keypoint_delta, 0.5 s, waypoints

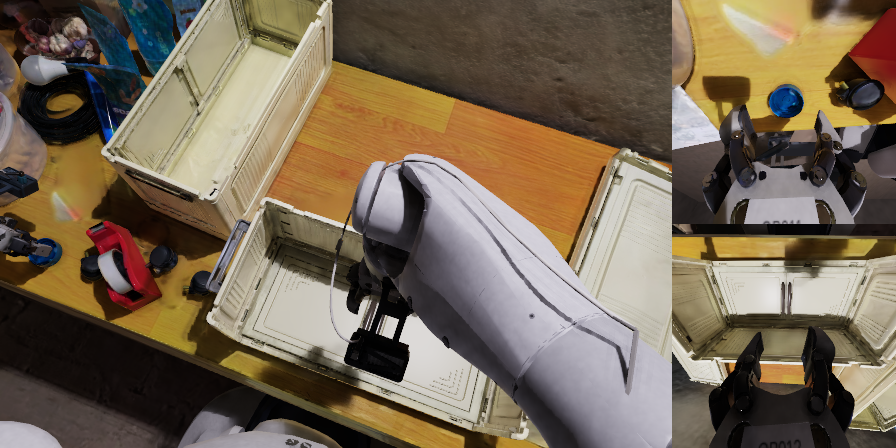R 63 657 129, -4 98 -19, -94 2 33, 55. L -598 878 295, 8 98 17, 92 0 -40, 84. Camera 938, 0 93 36, 100 0 0

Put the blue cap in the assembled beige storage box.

R500500501504499497495500500 L501545495496499502505499500
